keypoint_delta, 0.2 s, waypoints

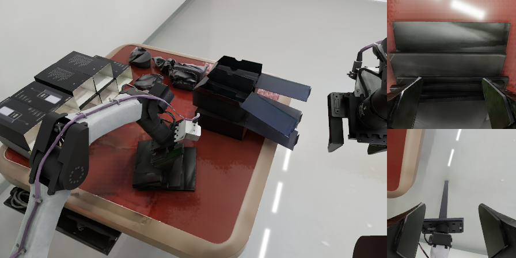R 323 458 404, 6 88 47, 99 -1 -10, 75. L -70 719 586, 51 86 -3, -2 -2 -100, 83. Camera 772, 0 71 70, 100 0 0

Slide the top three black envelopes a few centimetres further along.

R500500500496500500504499499 L502506502504497505506495496
